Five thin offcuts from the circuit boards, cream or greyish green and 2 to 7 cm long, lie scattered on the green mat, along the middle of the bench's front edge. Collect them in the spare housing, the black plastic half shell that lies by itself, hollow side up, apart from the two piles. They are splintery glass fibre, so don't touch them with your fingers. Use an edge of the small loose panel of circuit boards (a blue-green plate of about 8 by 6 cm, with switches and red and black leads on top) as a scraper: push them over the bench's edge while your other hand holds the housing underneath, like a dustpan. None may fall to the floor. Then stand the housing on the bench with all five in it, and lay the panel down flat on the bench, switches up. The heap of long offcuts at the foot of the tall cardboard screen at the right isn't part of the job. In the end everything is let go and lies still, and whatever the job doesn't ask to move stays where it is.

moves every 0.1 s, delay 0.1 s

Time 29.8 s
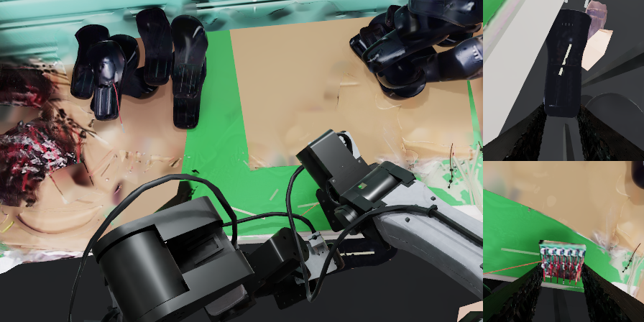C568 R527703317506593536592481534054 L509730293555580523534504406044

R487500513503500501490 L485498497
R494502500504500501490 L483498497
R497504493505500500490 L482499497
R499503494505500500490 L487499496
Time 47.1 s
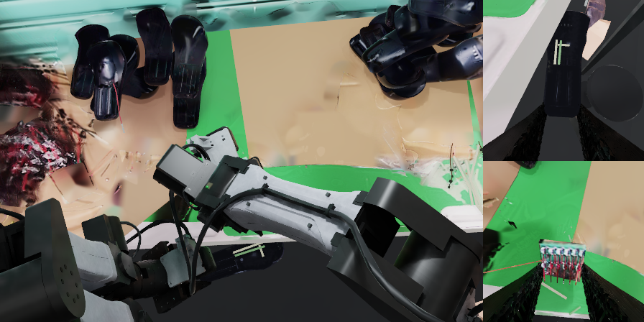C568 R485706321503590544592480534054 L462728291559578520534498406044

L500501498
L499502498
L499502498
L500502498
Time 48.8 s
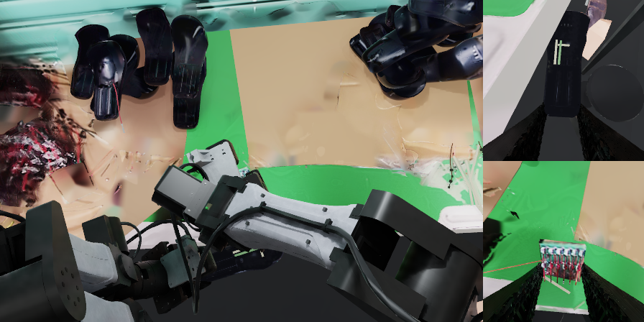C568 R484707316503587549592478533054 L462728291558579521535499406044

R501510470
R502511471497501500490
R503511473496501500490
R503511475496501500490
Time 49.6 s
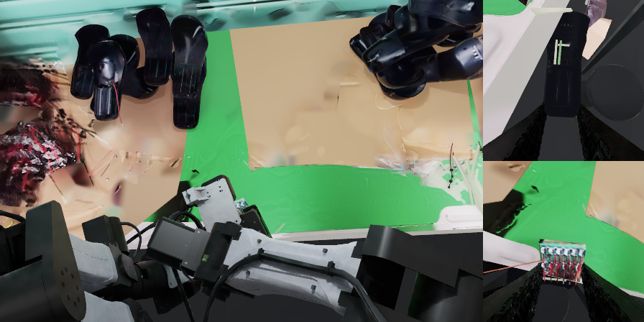C568 R483707303501586552592479533054 L462728291558579520535499406044

R509500478493501498490
R511485483494501497490
R519475497494501499490
R527473507494501499490
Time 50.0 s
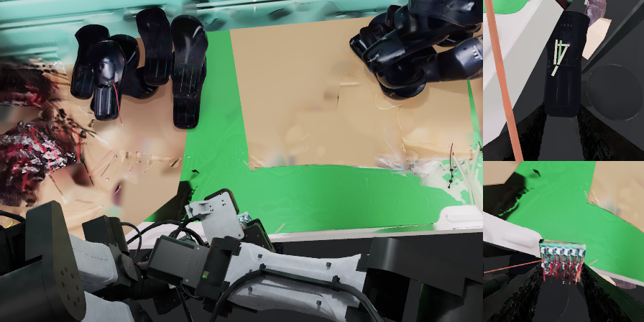C568 R485704298502587549592479533054 L462728290558579520534498406044

R524483508494500498490
R534494511493499495490
R539501509491497494490
R538503506491496494490
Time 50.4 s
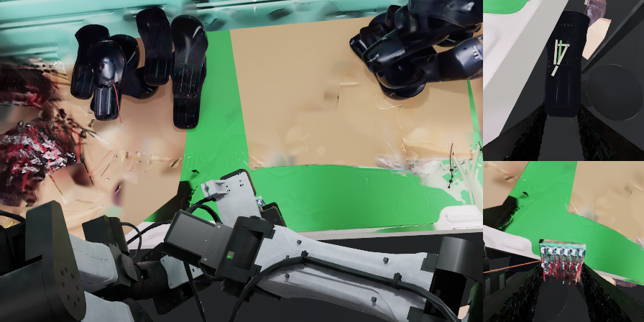C568 R494697302501588547594482530054 L462728290558579520534498406044

R539501508492497496490
R536504505492495497490
R536507504491495497490
R523507503493495498490
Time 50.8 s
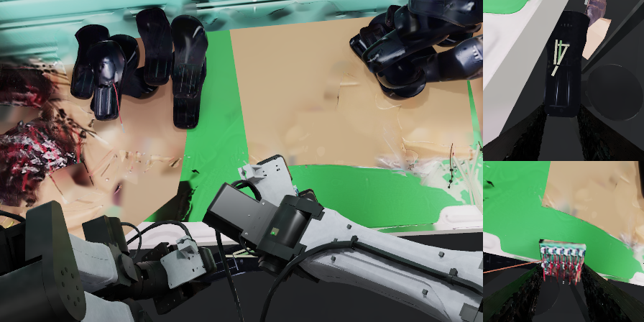C568 R506696305504590544594481530054 L462728290558579520534498406044

R516505502494495499490
R513506501494495500490
R514506501494495500490
R513505503494496500490
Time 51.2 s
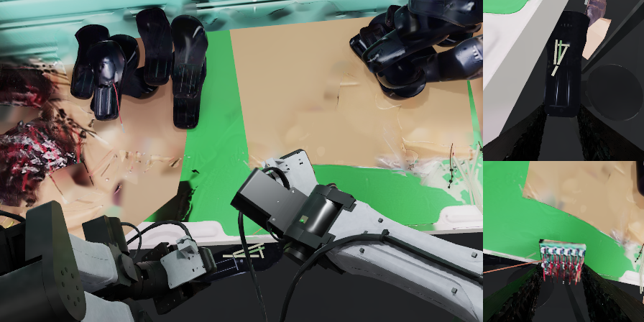C568 R513697306505591540593481531054 L462728290558579520534498406044

R509504502495496500490
R506505501495496501490
R506505501496496501490
R506504501496496501490
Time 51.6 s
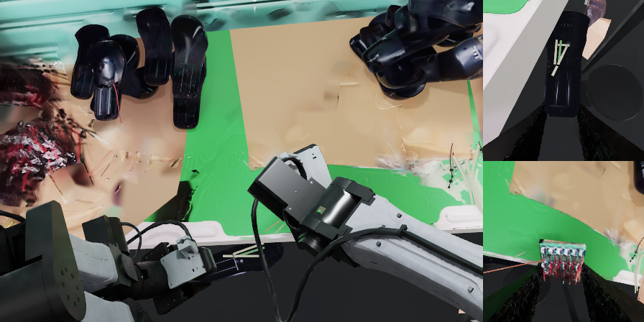C568 R518697307506592538593481532054 L462728290558579520534498406044

R505504502496496501490
R502503502496497502490
R500504501497497502490
R497504500497497502490
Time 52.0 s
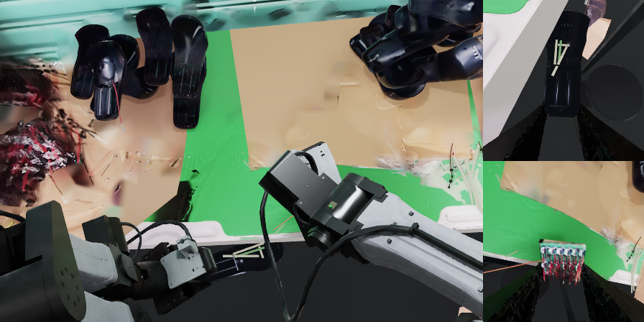C568 R521697308506593537593481532054 L462728290558579520534498406043

R496504499497497502490
R496503500497497502490
R496503500497497502490
R496503501498498501490
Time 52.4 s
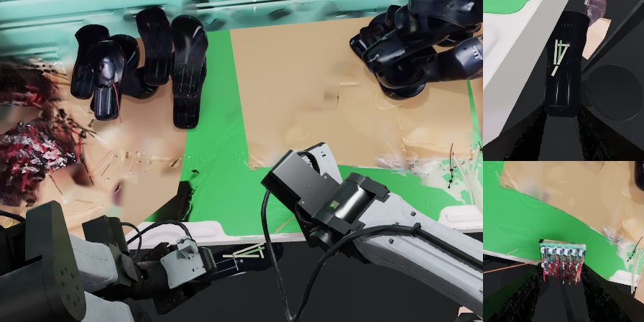C568 R521697308505593536592482534054 L462728290558579520534498406043

R496502501
R497502501
R498502501
R499502501
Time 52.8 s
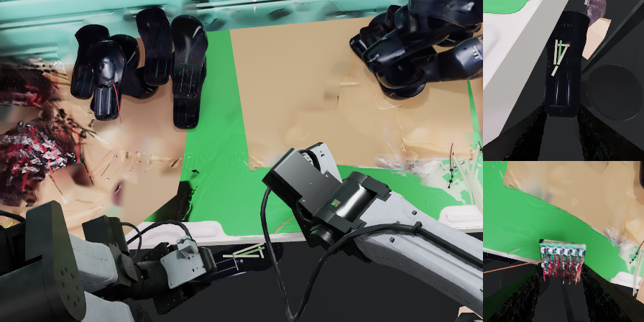C568 R520697308503594535592483535054 L462728290558579520534498406043

hold
hold
hold
hold
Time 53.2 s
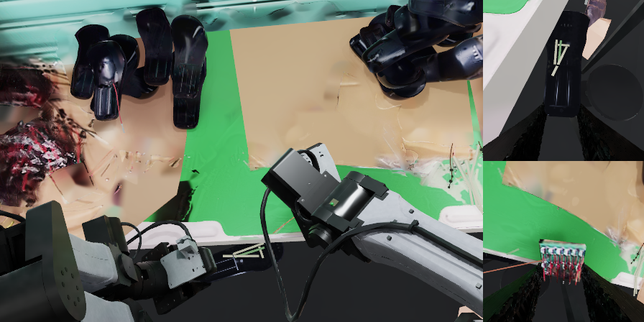C568 R520698307504594535592483536054 L462728290558579520534498406043

R499498501
R499498501
R499498501
R499498501
R487501509 L508498501498501500490
R474503516502500500490 L515497502497502501490
R473503517 L515497503497501501490
R469503519503501501490 L512496507498497503490
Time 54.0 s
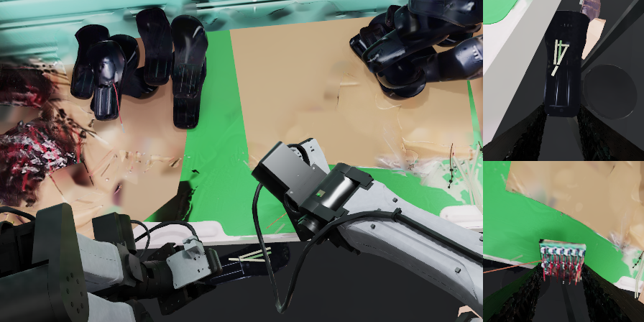C568 R516699310505594534591482536054 L465728289560579514530495405043

R468502522504502501490 L510497508499495505490
R466502525504502501490 L511497508500495506490
R466503526504502500490 L505499507500494505490
R468503524504502500490 L499501508500493505490
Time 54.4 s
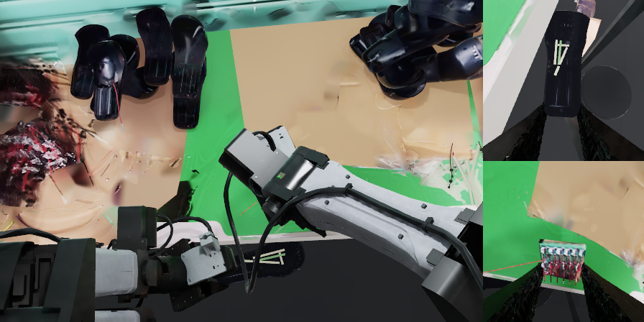C568 R504701318504594535591483537054 L471726289559580510527492404043

R471503522504502500490 L495502508502493504490
R480502515504502499490 L495502509503495504490
R491503501505502499490 L496501509505497503490
R498503491506502499490 L496501509505498503490
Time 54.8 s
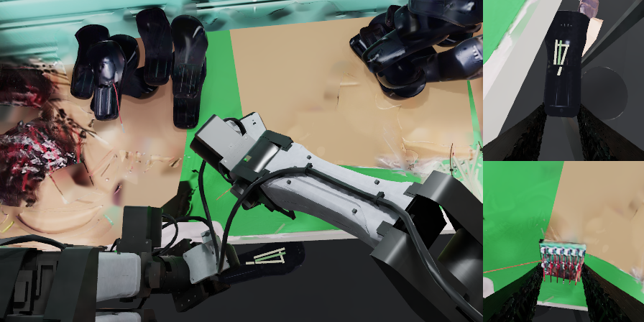C568 R496703324503593537591482536054 L470727289557582510532490406043

R501505486506502499490 L497501507505499503490
R505505488505503499490 L498500506504499502490
R506501491506503500490 L499500503
R505497494507503501490 L499500502
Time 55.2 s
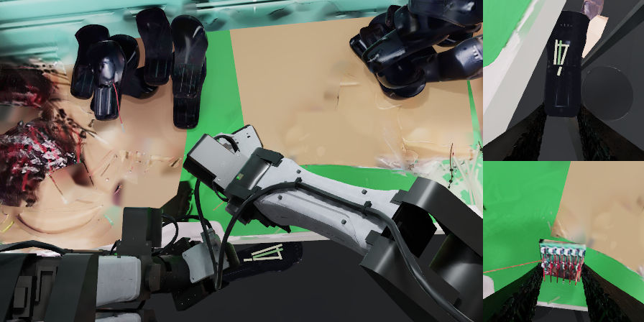C568 R495706320504592539591480537054 L470727290555582514534494406043

R505496492507503501490
R504494492507503502490
R504494492507503502490
R505494493506503502490
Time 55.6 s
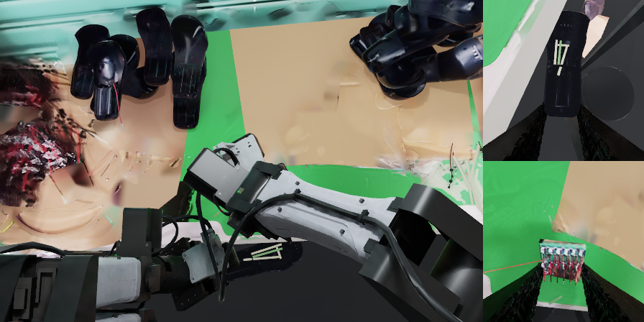C568 R495707317504591542591479536054 L470727290555582514534494406043

R505494495505502501490
R505494497505502501490
R505493498504502501490
R505494498504502501490
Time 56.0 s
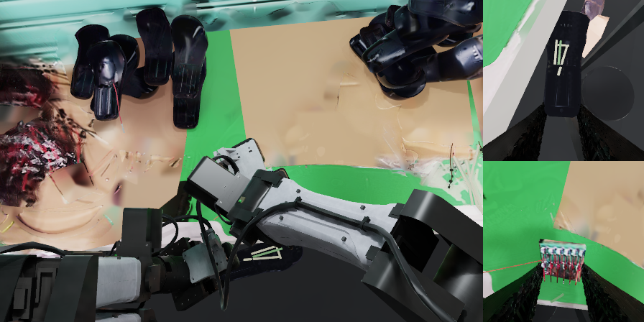C568 R495707317504590544591479535054 L470727290555582514534494406043

R505494498503502500490
R505494498503502500490
R504494499503502500490
R504496499
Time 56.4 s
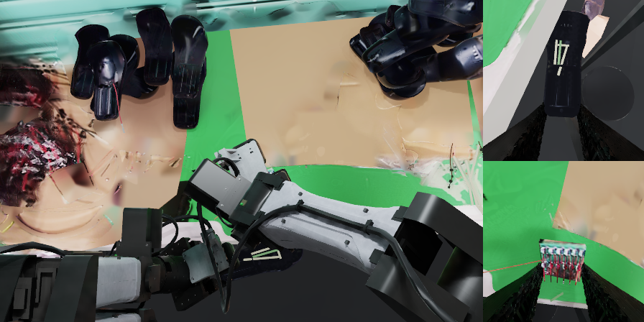C568 R496706316504589546592479534054 L470727290555582514534494406043

R503499500
hold
hold
hold
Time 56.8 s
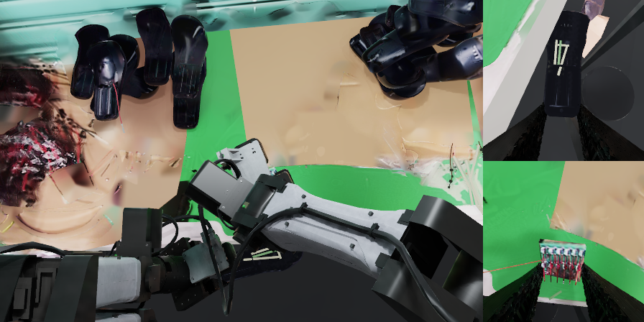C568 R496705316504588547592478532054 L470727290555582514534494406043

R501508494
R501514489
R501515482
R499511479
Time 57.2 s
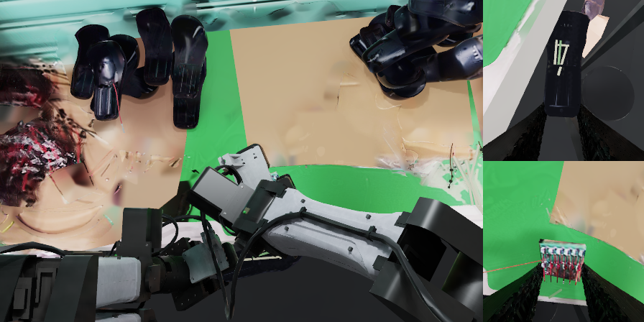C568 R497707314505587548592477532054 L470727290555582514533494406043

R500511474
R501511471496499500490
R503511472495499500490
R504512473494500499490
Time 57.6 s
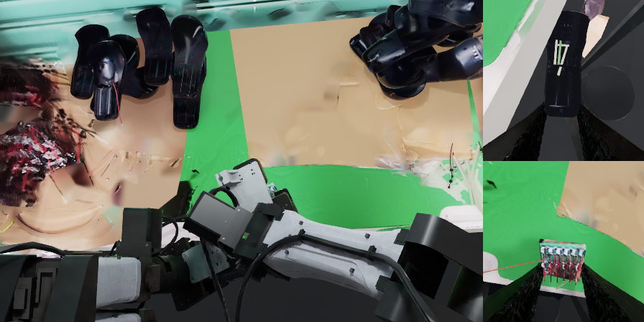C568 R495707309503586552592477532054 L470727290555582514533494406043

R505512473493501499490
R505512473493501499490
R507512471493501499490
R508513470492501498490
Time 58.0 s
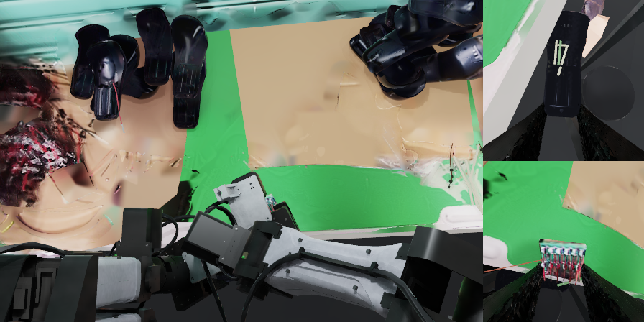C568 R494707304501585553592478532054 L470727290555582514533494406043

R510501475492501497490
R512489479492501497490
R522477495492502497490
R529470507492501498490
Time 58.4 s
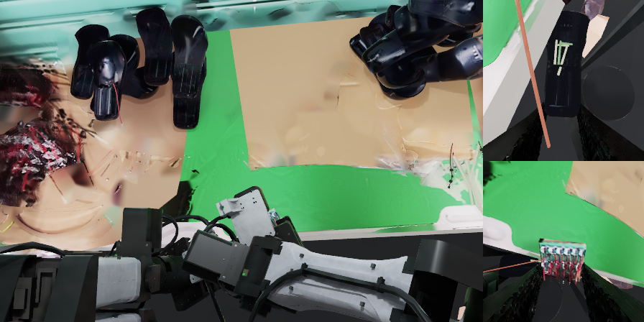C568 R497704299502587550592479533054 L470727290555582514533494406043

R537477515491500498490
R541486516490499496490
R538496510489496495490
R526504500490494494490
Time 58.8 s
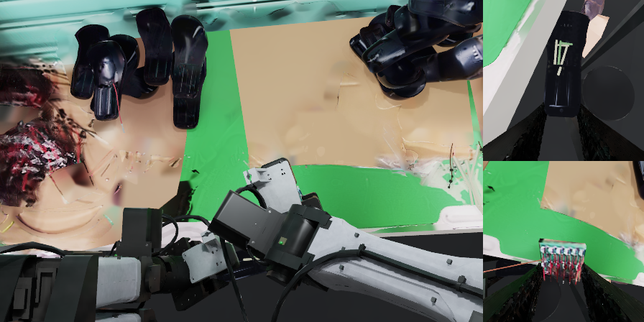C568 R507696306503588547595483527054 L470727290555582514533494406043

R522507497490493495490
R519507497491493496490
R520506498491495498490
R518505500492496498490
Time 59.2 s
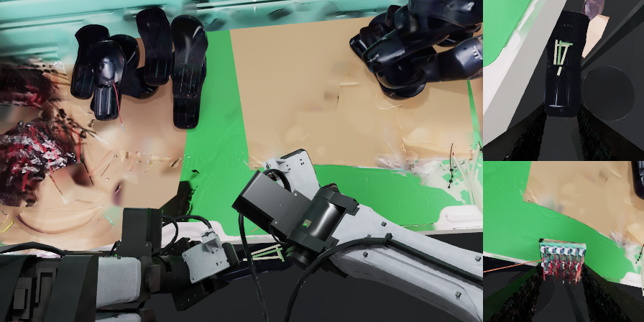C568 R514697307504590543594481530054 L470727290555582514533494406043

R513505498492495499490
R511505497493495498490
R510505497493495499490
R510504497493496499490
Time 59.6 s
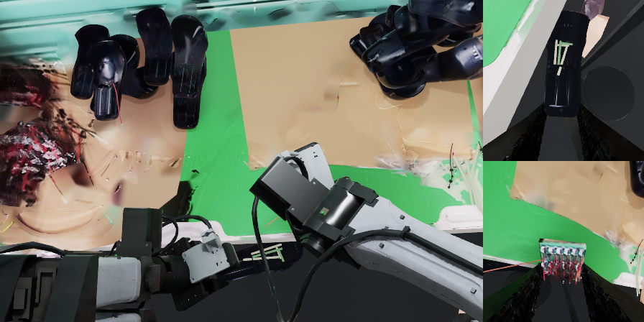C568 R517697309505591541593481531054 L470727290555582514533494406043

R510504497493496499490
R508504497494496499490
R506505495494496499490
R504505494495496500490
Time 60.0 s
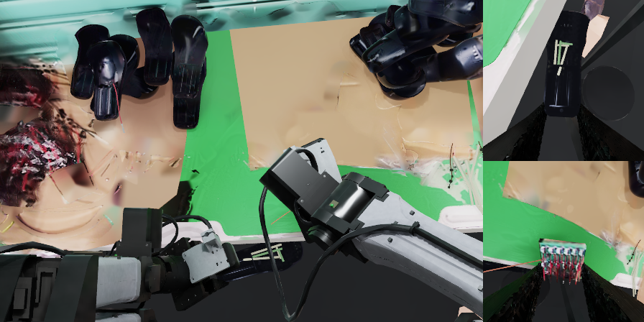C568 R520697310505592540593481532054 L470727290555582514533494406043

R502504494495497500490
R501503495495497500490
R500503496496497500490
R500503496496497500490
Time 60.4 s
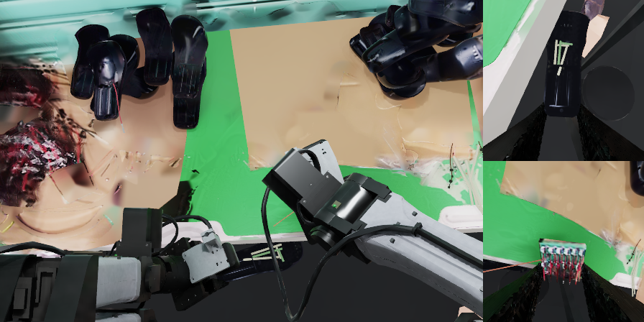C568 R521697309505592539593482533054 L470727290555582514533494406043

R500502496496498500490
R501502497497499500490
R500501498
hold
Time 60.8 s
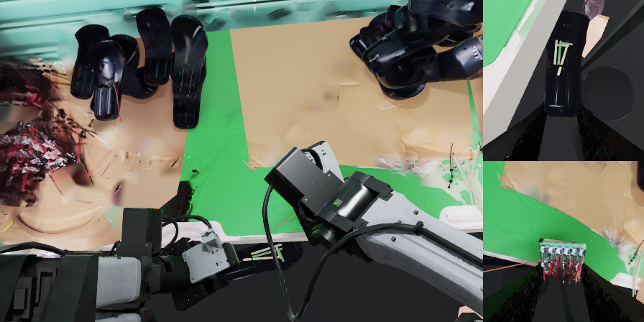C568 R521698308504593536592483535054 L470727290555582514533494406043

hold
hold
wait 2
R514502505493502500490 L515498501499500501490
R528504508486504501490 L529497502499500502490
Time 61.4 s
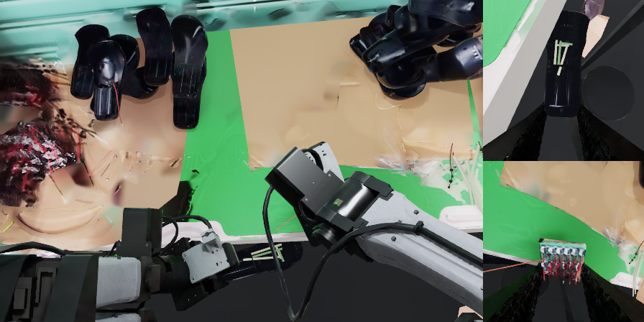C568 R522698308504594534592483535054 L470727290555583514532494406043

R539506510480506501490 L539497504
R539507507477504501490 L538499505498493501490
R536509503475502502490 L535504505498491499490
R536509500474501502490 L534509504500492498490
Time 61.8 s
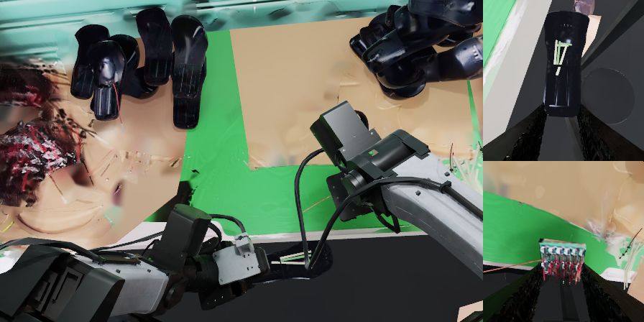C568 R535699313506598518596489526054 L483726289556582510523496403043

R533512498475500503490 L533509501503497498490
R529516495477499503490 L534505498508502497490
R519520491481497503490 L531494495509505497490
R511521490485496503490 L526486492508505498490
